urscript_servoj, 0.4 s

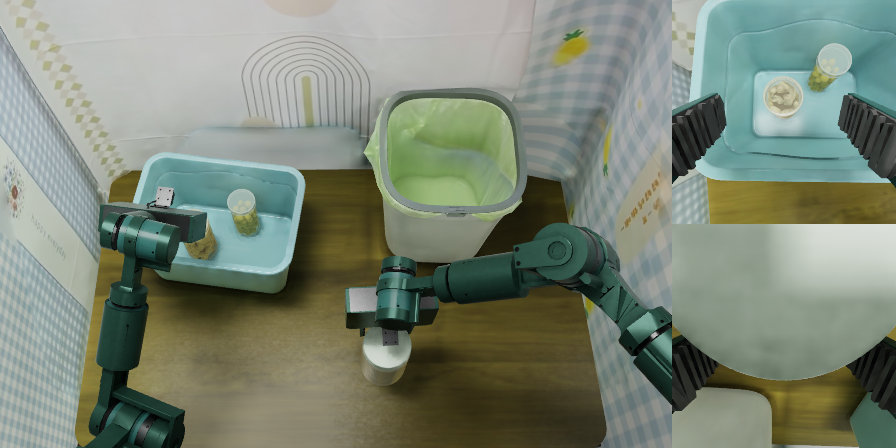R joints -11 104 -40 -54 -76 -53 80, 398 -71 127, 1 0 -100, -4 100 0, 79. L joints 44 102 -92 -81 16 96 -6, 573 308 241, 50 -6 -86, -14 -99 -2, 80. Camera 27 23 1333, 44 0 -90, -1 -100 0
servoj([-0.1866, 1.8160, -0.6922, -0.9407, -1.3281, -0.9235, 1.3952]) # right
rq_move(4) # right
servoj([0.7746, 1.7780, -1.6072, -1.4217, 0.2751, 1.6830, -0.1022]) # left
rq_move(0) # left

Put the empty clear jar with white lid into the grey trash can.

servoj([-0.1562, 1.8084, -0.6874, -0.9717, -1.3185, -0.9298, 1.4057]) # right
rq_move(17) # right
rq_move(2) # left
